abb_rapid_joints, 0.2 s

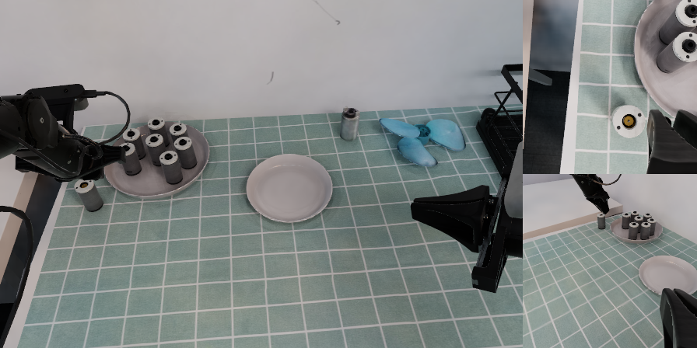R joints 4 82 -31 -79 -55 46, 297 -122 193, 49 81 -32, 85 -52 -1, 0. L joints 4 110 -78 -1 31 -2, 479 315 85, 48 3 -87, 6 -100 0, 11. Camera 18 36 566, 67 3 -74, -1 -100 -5
T_ROB_R: MoveAbsJ [3.7,82.0,-30.6,-78.9,-54.9,45.6], vmax, fine, tool0;
T_ROB_R: g_MoveTo 0.0;
T_ROB_L: MoveAbsJ [3.6,110.3,-77.8,-0.6,31.1,-2.0], vmax, fine, tool0;
T_ROB_L: g_MoveTo 10.9;

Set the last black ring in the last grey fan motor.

T_ROB_L: MoveAbsJ [4.3,109.2,-77.5,-0.5,31.0,-2.2], vmax, fine, tool0;
T_ROB_L: g_MoveTo 5.3;
